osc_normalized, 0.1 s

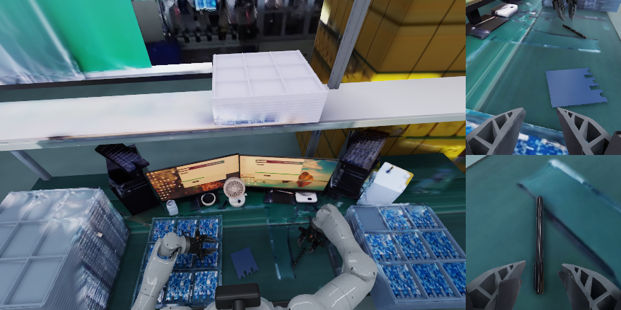R 347 -376 45, -34 38 -86, 73 69 1, 40. L 359 109 126, 15 -79 -60, -98 -19 0, 34. Camera -51 -6 1248, 68 -1 -73, -5 -100 -4

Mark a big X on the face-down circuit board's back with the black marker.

[0.001, 0.004, 0.000, -0.004, 0.001, 0.004, 0.01, 0.000, -0.009, 0.002, -0.006, 0.000, -0.002, 0.16]
